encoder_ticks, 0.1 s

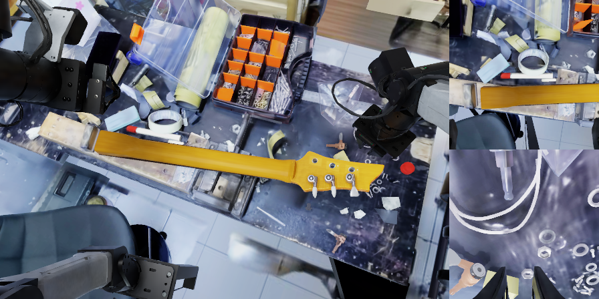R joints 22 122 92 -61 -4 57, 364 -153 44, -4 5 -100, -58 -81 -2, 20. L joints 12 78 98 -84 7 12, 278 350 314, 45 -2 -89, -2 -100 1, 98. Camera 70 40 721, 32 16 -93, 20 -97 -10
2298,3438,3094,1352,2008,2699,20,2187,2935,3160,1092,2123,2185,98

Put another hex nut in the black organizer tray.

2283,3408,3056,1352,1989,2706,21,2187,2935,3160,1092,2123,2185,98
